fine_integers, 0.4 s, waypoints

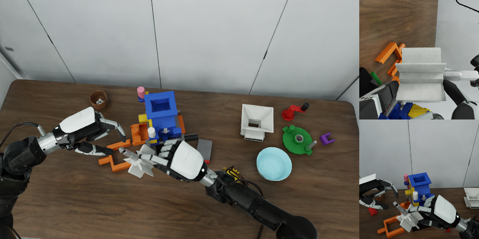R 350 52 196, 22 85 -47, 2 48 88, 62, tips -11 115 183, -8 196 178, -16 123 108, -30 128 112, -51 130 118. L 366 135 277, -35 -71 -61, 60 -67 44, 36, tips 48 133 169, 45 187 164, 39 129 100, 54 131 101, 76 130 103. Camera 102 -56 1005, 44 4 -90, 8 -100 0
34965,5155,19620,1913,25461,15047,6177,-1146,11519,18305,-815,19602,17832,-1621,12284,10847,-2980,12832,11210,-5100,12989,11810,36607,13482,27711,22651,6113,-7624,3555,4816,13289,16874,4489,18699,16410,3942,12857,10032,5426,13080,10129,7601,13022,10297

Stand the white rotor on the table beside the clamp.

34971,5162,19617,1944,25459,15099,1547,-1153,11501,18306,-804,19516,17836,-1623,12285,10836,-2980,12832,11210,-5100,12989,11810,35405,10567,25150,22721,5984,-7683,3234,4819,13280,16876,4502,18758,16417,3942,12856,10032,5426,13080,10128,7601,13022,10297
